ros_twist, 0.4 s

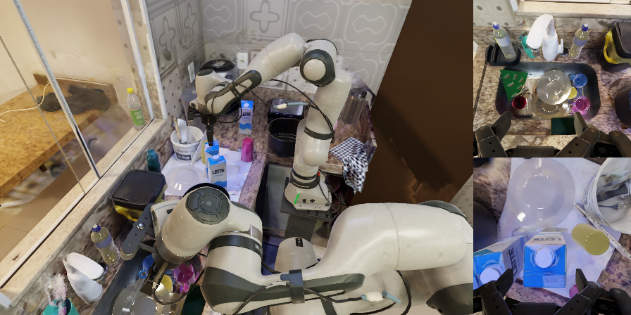R 467 -364 213, 0 0 -100, 35 -94 0, 89. L 350 360 377, 47 -2 -88, 0 -100 2, 89. Camera 72 623 1031, 19 -72 -66, -97 -26 0

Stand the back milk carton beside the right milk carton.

right_twist: {linear: {x: -0.005, y: 0.000, z: -0.063}, angular: {x: 0.00, y: 0.01, z: 0.00}}
right_gripper: {position: 0.089}
left_twist: {linear: {x: 0.000, y: 0.000, z: 0.000}, angular: {x: 0.00, y: 0.00, z: 0.00}}
left_gripper: {position: 0.089}
